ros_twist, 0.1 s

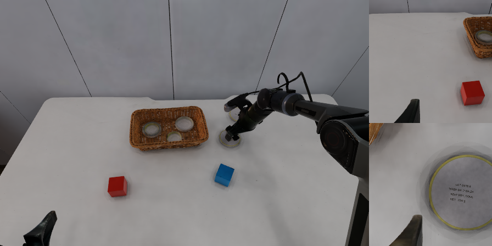R 469 -211 74, 24 18 -96, 56 -83 -1, 100. L 117 301 304, 87 -2 -50, -2 -100 0, 100. Camera 5 16 688, 64 -3 -77, -5 -100 0

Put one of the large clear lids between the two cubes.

right_twist: {linear: {x: 0.000, y: 0.000, z: 0.000}, angular: {x: 0.00, y: 0.00, z: 0.00}}
right_gripper: {position: 0.100}
left_twist: {linear: {x: 0.000, y: 0.000, z: 0.000}, angular: {x: 0.00, y: 0.00, z: 0.00}}
left_gripper: {position: 0.100}
